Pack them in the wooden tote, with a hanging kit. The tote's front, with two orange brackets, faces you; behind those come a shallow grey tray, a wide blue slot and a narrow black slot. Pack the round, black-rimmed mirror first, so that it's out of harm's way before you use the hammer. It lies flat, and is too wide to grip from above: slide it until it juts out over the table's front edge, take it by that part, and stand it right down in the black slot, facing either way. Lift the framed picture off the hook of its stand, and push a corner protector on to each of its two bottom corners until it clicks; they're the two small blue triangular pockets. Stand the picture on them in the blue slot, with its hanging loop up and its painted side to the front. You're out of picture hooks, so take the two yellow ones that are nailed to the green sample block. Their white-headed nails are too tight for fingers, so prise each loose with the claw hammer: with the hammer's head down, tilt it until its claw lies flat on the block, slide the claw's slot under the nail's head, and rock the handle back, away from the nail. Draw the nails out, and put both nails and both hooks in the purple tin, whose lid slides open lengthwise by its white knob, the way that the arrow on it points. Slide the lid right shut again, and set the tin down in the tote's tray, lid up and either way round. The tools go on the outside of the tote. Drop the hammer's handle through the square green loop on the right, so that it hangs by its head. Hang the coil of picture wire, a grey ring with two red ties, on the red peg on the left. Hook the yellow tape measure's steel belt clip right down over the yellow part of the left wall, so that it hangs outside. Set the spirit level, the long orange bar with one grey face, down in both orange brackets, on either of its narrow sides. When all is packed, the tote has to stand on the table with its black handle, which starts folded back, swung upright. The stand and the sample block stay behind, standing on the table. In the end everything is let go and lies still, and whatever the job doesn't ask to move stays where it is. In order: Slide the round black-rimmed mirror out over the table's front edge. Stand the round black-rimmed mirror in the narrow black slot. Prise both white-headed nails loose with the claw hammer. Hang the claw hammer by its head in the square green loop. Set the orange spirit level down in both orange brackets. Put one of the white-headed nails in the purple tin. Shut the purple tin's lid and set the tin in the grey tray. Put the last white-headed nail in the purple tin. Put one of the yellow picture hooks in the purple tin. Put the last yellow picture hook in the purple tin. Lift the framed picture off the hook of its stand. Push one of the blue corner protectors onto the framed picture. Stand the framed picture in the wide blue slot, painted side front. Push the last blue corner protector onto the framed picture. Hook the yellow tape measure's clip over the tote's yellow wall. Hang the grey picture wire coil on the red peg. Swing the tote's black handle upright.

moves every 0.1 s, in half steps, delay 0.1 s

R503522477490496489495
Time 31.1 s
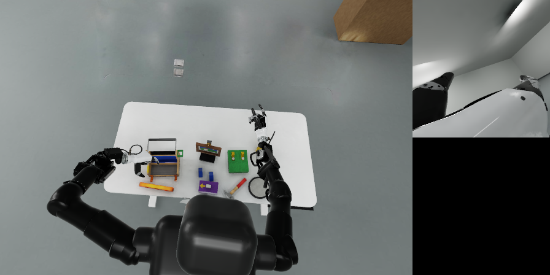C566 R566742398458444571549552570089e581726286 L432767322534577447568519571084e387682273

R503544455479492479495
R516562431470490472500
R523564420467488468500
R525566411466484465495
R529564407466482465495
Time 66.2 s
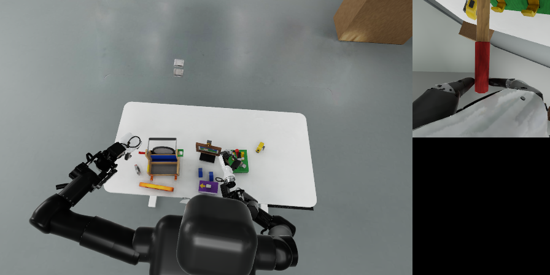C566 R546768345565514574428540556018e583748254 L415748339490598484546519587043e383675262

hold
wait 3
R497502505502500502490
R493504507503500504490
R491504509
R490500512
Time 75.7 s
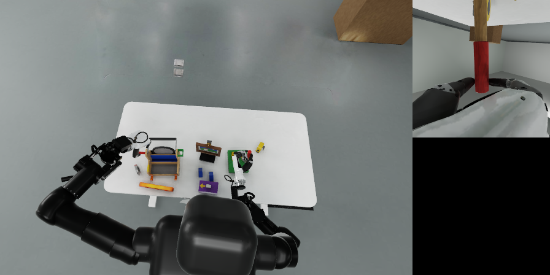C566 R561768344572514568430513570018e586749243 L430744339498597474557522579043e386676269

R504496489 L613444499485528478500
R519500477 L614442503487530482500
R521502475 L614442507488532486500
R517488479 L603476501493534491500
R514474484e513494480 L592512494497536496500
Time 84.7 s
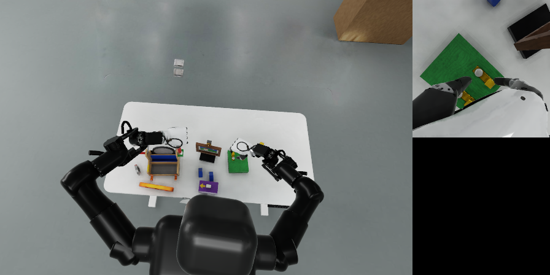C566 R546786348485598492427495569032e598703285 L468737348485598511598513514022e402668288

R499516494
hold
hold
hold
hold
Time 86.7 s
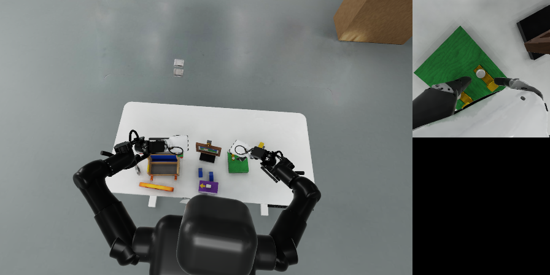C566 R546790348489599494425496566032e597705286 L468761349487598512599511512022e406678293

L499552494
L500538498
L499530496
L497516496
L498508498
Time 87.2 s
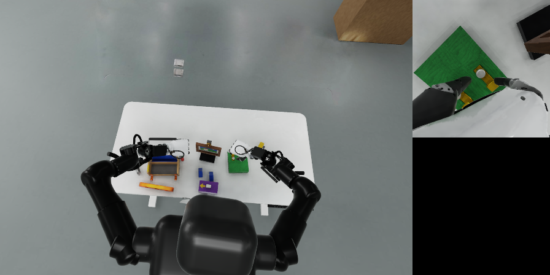C566 R546790348489599494425496566032e597705286 L468771348487599511599512512022e408684295

hold
hold
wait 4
L498502498500500502518
L498502498500500502518
L498500498500500500514
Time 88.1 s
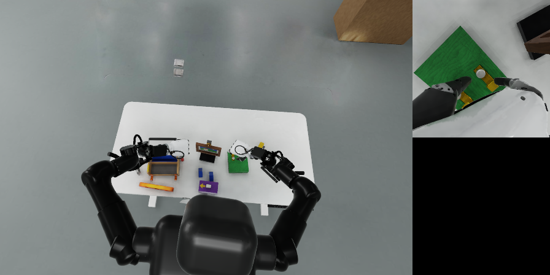C566 R546790348489599494425496566032e597705286 L467772348487598511599512512026e408684295

L502498500
hold
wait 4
L500476498
L499452496
L480446487497484492500
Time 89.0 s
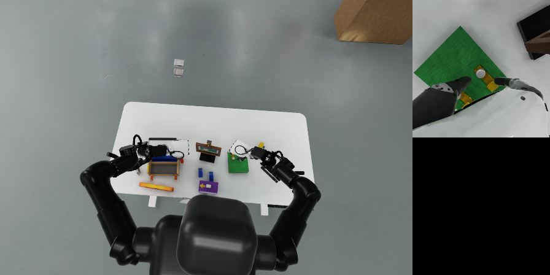C566 R546790348489599494425496566032e597705286 L468769347487599510599512511031e406683294

L462452473492470485500
L433496455487458484505
L419530445485450484505
L413558432480448489505
L417560431480450489500
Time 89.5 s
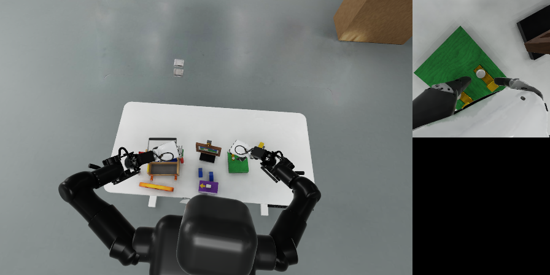C566 R546790348489599494425496566032e597705286 L456767337499600499591501542033e395680283

L423562429480448489505
L422564427480446491500
L430564425478446491500
L436562425478446489500
L451562430480446489500
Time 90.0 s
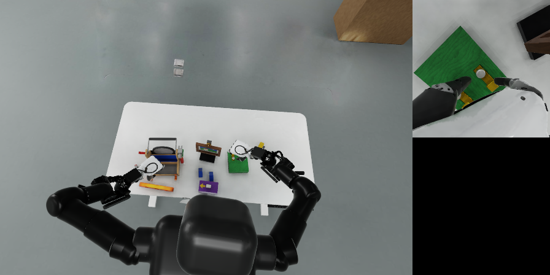C566 R546790348489599494425496566032e597705286 L438781320514598485561503579036e387684272

L462566437478444491500
L487566451481452493500
L507564465485460492500
L512540482491480495500
L508516489496496499500
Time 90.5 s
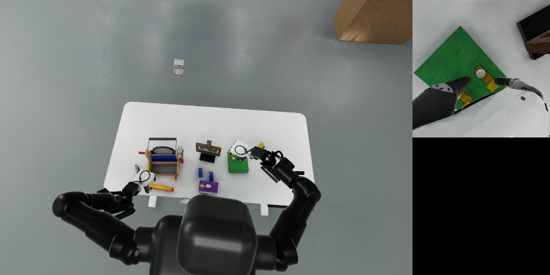C566 R546790348489599494425496566032e597705286 L432797309529594480522514597036e386693272

hold
hold
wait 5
L504514501
L508526501
L510528499
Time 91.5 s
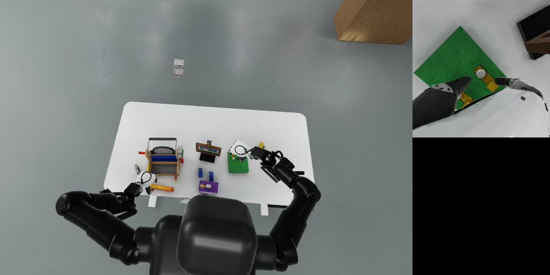C566 R546790348489599494425496566032e597705286 L433799309529594480521514597036e388696273

L510524499
L506516499
L504510499
L500506500500500500461e497508490
L500502502500500500461e497506490
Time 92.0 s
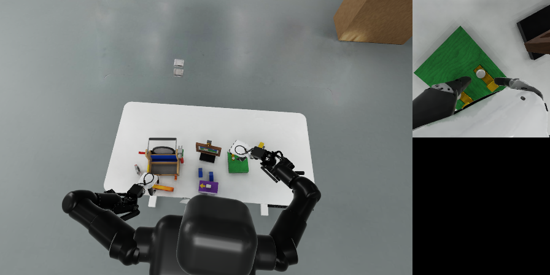C566 R546790348489599494425496566032e597705286 L435803309530593480522514597027e389699274

L493504495498500500485
L492504497498500500485
L493504497500500502485
L493504497
L493504497
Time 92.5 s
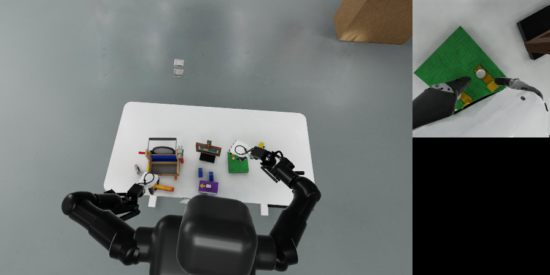C566 R546790348489599494425496566032e597705286 L436803309530593481522513597019e389700273

L493504497
L493504497
L493502497
L493502497
L495502497
L495502497
L495502497
L495502497
L495502497
L495502497
L495502497
L495490497
L495476497
L509448509487494492490
L523426521475490483490
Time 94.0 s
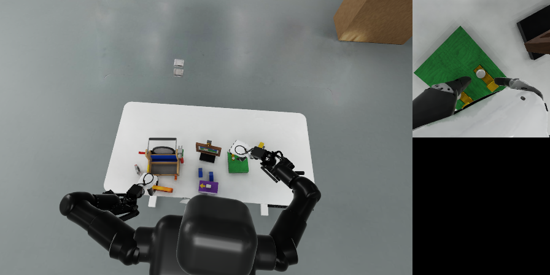C566 R546790348489599494425496566032e597705286 L435800307530592477520518596019e388698273

L537432557493490491490
L544452580506488499490
L548482568517488506490
L536502555528488512490
L528506524517494506490
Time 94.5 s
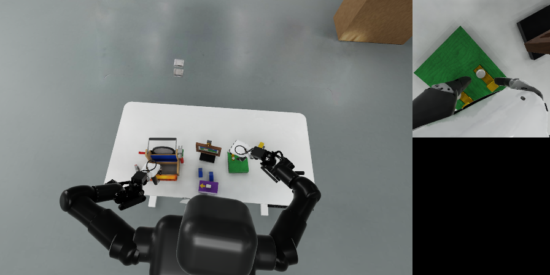C566 R546790348489599494425496566032e597705286 L441791320534592481508517598019e390694277

L520502501
L507498503
L505496505
L505496503
L505496503
L505496503
L504498501
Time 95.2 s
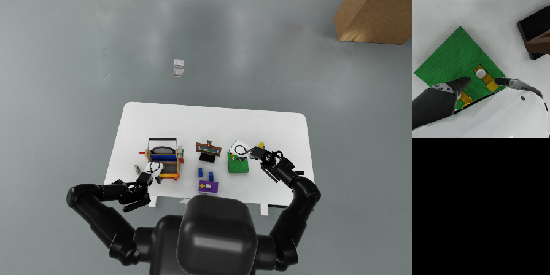C566 R546790348489599494425496566032e597705286 L444792322533593486506513599019e392698279

L504498501
L502498502
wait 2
L500506500504500497490
L500514498510500497490
L497524492
L497526492
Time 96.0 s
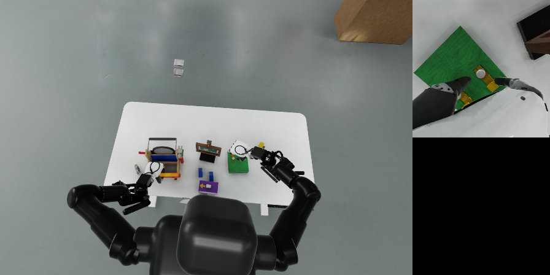C566 R546790348489599494425496566032e597705286 L445792322535593490507508599019e392699279

L498516500
L498508502
L497504505
L497504507
L497508505
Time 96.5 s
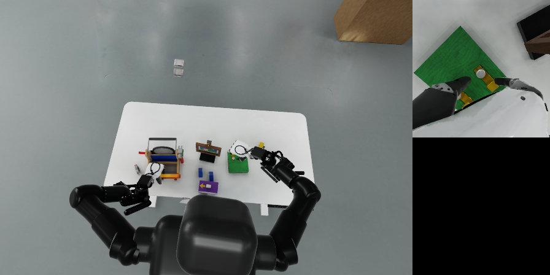C566 R546790348489599494425496566032e597705286 L445795322535593489507509599019e393701279

L498512502
L500516500
L498520498
L498514498
L498506498
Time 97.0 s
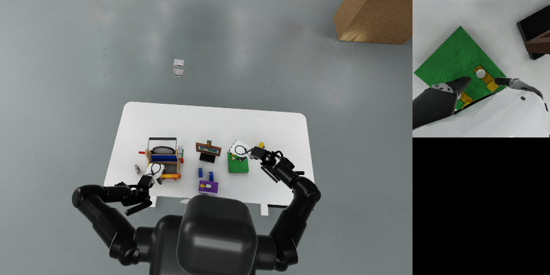C566 R546790348489599494425496566032e597705286 L445798323535593490507508599019e394703280

L498504498
L498504498
L498504498
L498504498
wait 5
L498500498498500500517
L498500498498500500517
L498500500500500500513
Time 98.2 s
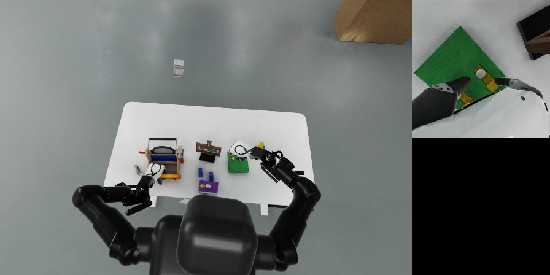C566 R546790348489599494425496566033e597705286 L445799322534593489507509599022e394703280

hold
hold
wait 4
L492478499
L483456496
L490450498504518501500
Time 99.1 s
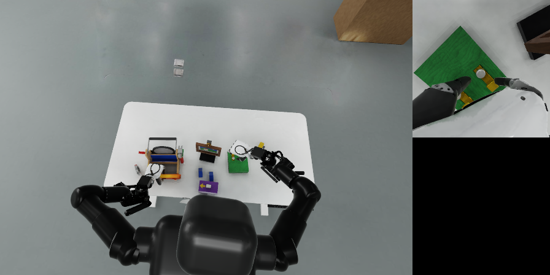C566 R546790348489599494425496566033e597705286 L444796322535593489507509599027e393701279

L503454493507534503500
L530464481508546503505
L555468476512552502505
L580476468513554504506
L596482466511556504506
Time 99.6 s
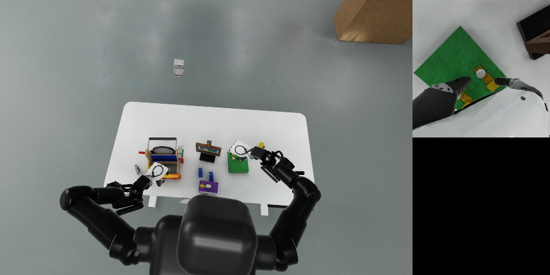C566 R546790348489599494425496566033e597705286 L451787317527595485542503591030e391694278

L610484467510556502507
L613486471510554502505
L615488473511554504507
L618488476513554504506e555524546
L619486482513554506507e566520549
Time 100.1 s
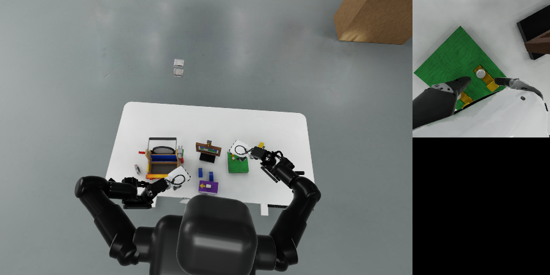C566 R546790348489599494425496566033e597705286 L477784309514598484580498560037e400696288

L615490485511554506506
L611492500513558508506
L604496509516558512505
L576520511514550512500
L554544508512544512500
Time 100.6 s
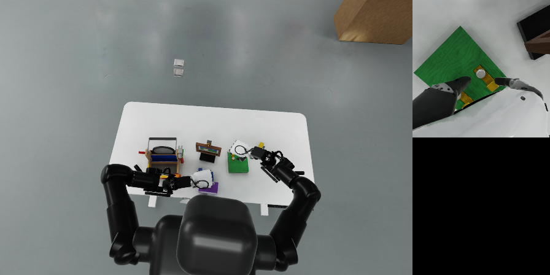C566 R546790348489599494425496566033e597705286 L501784308499600491599503515043e419698299

L525534504505524509500
L516506500502508502500
L506498499
hold
hold
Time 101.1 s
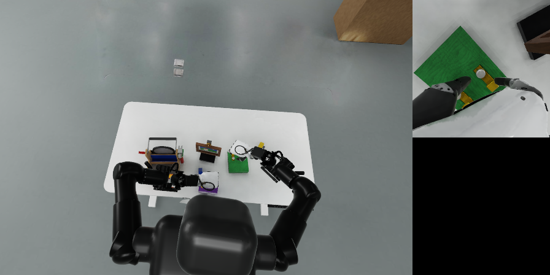C566 R546790348489599494425496566033e597705286 L506789309493600495600507501043e428700302

R498516498 L504514499
R495530497 L502528498
R497532494 L499530496
R497526496 L501524496
R498518498 L501518496
R498512498 L501514496
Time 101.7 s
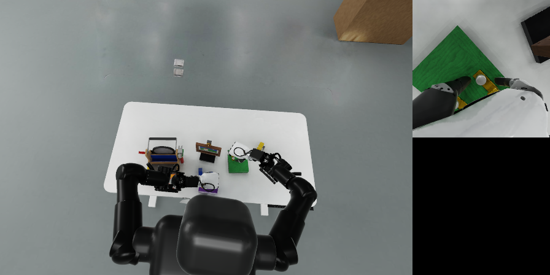C566 R545796347489599494425496566033e595708286 L506794309493600496600507500043e429703301

R500506498500500500464 L500508498500500500460
R502504500500500500464 L500504498500500500460
R502502500500500500491 L500502500500500500480
R502502500500500500491 L500502500500500500479
R502500500500502500491 L500502498500500500479
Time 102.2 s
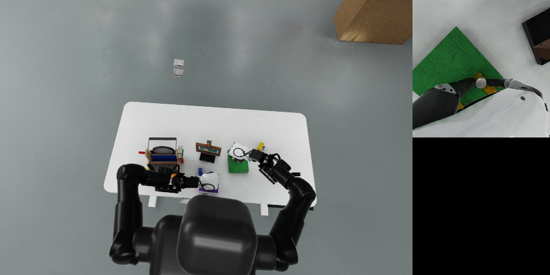C566 R545797347488599494425495566012e595709287 L507795309493600496600507500025e430704301

hold
hold
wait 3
R502488500 L498504500
R502476500 L498508500
R502470500 L486506500
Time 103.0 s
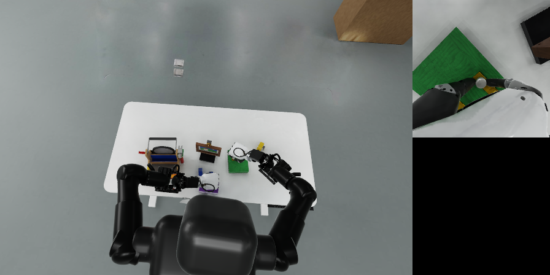C566 R545795347488599494425495566012e595708286 L507795309494600496600506500025e429704301

R502468500 L472506500
R502464500 L454506503
R500460502 L444506504
R497472507 L440506505
R497486507 L440506505
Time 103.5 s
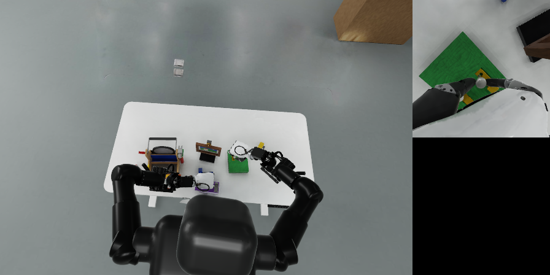C566 R546788346489599493425496566012e598703285 L500795310494600497600506500025e425702300

R496494503 L446506506
R497494505 L450506505e482480499
R497496505 L458504502e488478500
R497496505 L462502504
R498496502 L476504502
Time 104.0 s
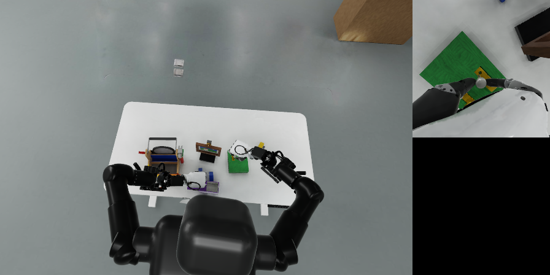C566 R545787346489599493425496566012e599703285 L490795311494600496600506500025e419699299

R498498502 L486504500
L492504499
L492504499
L492504499
L492504499
L492504499
L492504499
L492504499
L492504499
L492504499
L492504499
L492504499
R485492464487510510491 L492504499
R469484428474522518491 L492504499
R458490405475522520491 L492504499
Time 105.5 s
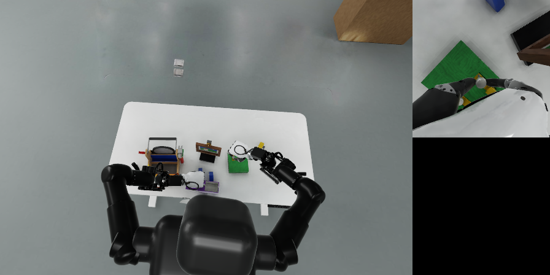C566 R542785342483598488429496571012e600703284 L488795311494600496600506500025e418698299

R447496401479516519491 L494504499
R438500396479512519491 L494504499
R433498401483510519491 L494504499
R427500404485506518491 L494504499
R423504406485506518491 L494504499
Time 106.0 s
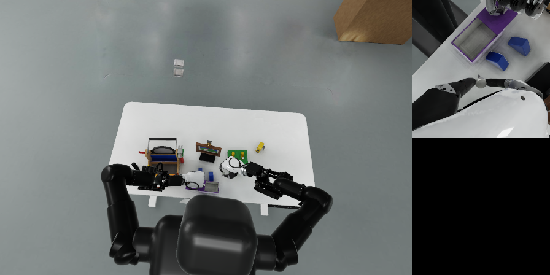C566 R526783318464590476440498580012e605705278 L488795311494600496600506500025e418698299

R439528428486504516491 L494504499
R456550448490500512491 L494504499
R482562472495500505491 L494504499
R494560485 L494504499
R501550492 L494504499
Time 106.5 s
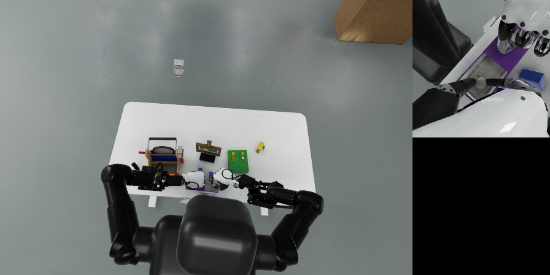C566 R515792307454584471443497582012e603715277 L488795311494600496600506500025e418698299

R499540492 L494504499
R499522492 L494504499
R499508492 L494504499
R499502494 L494504499
R499502496 L494504499
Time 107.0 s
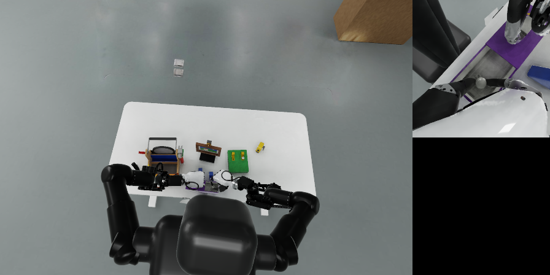C566 R515798306454584470443498582012e601719277 L488795311494600496600506500025e418698299

R501502496 L494504499
R501502496 L494504499
R501502496 L494504499
L494504499
L494504499
L494504499
L494504499
L494504499
L494504499
R500502500500500500516 L494504499
R500502500500500500516 L494504499
R500500500500500500510 L494504499
L494504499
L494504499
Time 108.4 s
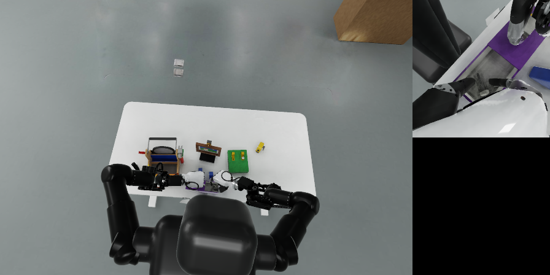C566 R515799305454583470443498582019e601719277 L488795311494600496600506500025e418698299

L494504499
L494504499
L494504499
L494504499
R500474500 L494504499
R500448500 L494504499
R534450527505494495505 L494504499
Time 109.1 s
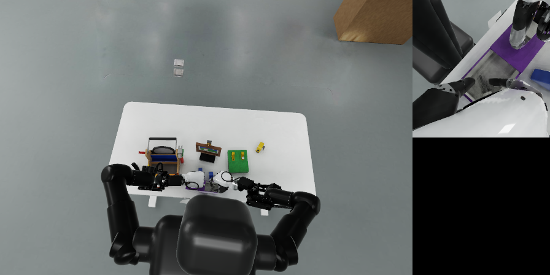C566 R515796304454583469442499582019e602717277 L488795311494600496600506500025e418698299

R572468546508486489505 L494504499
R590480563512488486506 L494504499
R591484567516490485506 L494504499
R589488570518492485507 L494504499
R587490572518492485505 L494504499
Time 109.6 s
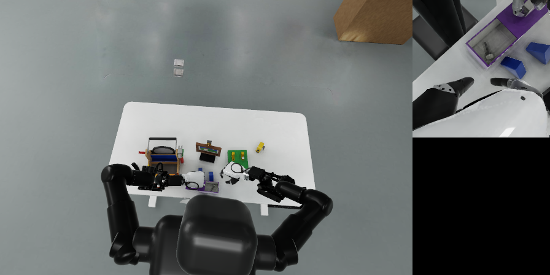C566 R533789316466590472433498575024e607707276 L488795311494600496600506500025e418698299

R582490577520492483506 L494504499
R577492582522492483506 L494504499
R569494585524492482507 L494504499
R565498585523492480506 L494504499
R551506585518492487500 L494504499
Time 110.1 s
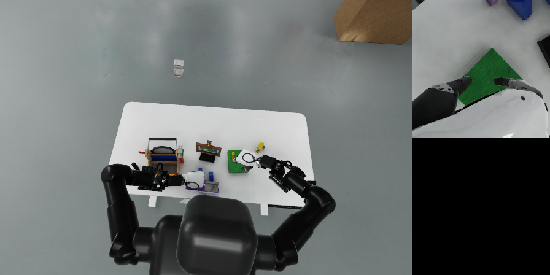C566 R553789335483598487427496568030e606703278 L488795311494600496600506500025e418698299

R541514587513494492500 L494504499
R520510552505498495500 L494504499
R501502518 L494504499
R494498503 L494504499
R496498503 L494504499
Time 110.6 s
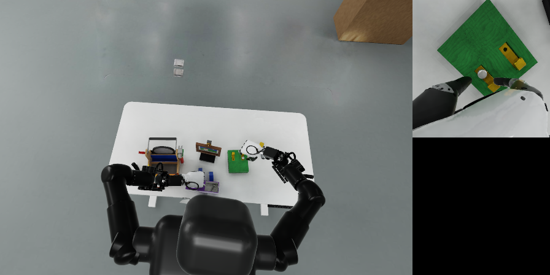C566 R561791348489599493425496566031e601705283 L488795311494600496600506500025e418698299

R496496503 L494504499
R496496503 L494504499
L494504499
L494504499
L494504499
L494504499
L494504499
L494504499
L494504499
R498514498 L494504499
R498528498 L494504499
R499534494 L494504499
R499530492 L494504499
